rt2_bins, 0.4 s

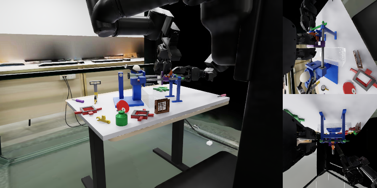R 394 -106 133, 39 92 0, -1 0 100, 12. L 340 36 160, 46 -19 -87, 38 92 -1, 13. Camera -407 690 313, 79 -55 -26, -57 -82 0

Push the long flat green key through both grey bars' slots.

0 128 128 128 127 128 128 171 129 129 128 130 127 130 172
